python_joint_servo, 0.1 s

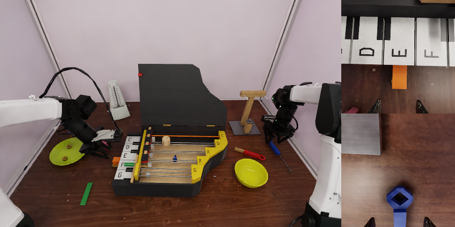R joints -9 121 92 -63 0 -13, 384 -468 30, -5 0 -100, 6 -100 0, 53. L joints -17 96 67 -53 29 74, 287 228 90, -3 -49 -87, -100 5 1, 40. Camera -163 -8 630, 78 -1 -62, -2 -100 -1
right.servo_j([-0.164, 2.118, 1.599, -1.095, 0.004, -0.227])
right.gripper.move(0.053)
left.servo_j([-0.304, 1.681, 1.177, -0.921, 0.501, 1.284])
left.gripper.move(0.040)

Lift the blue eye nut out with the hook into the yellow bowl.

right.servo_j([-0.166, 2.126, 1.546, -1.048, 0.004, -0.229])
left.servo_j([-0.304, 1.680, 1.177, -0.923, 0.501, 1.284])
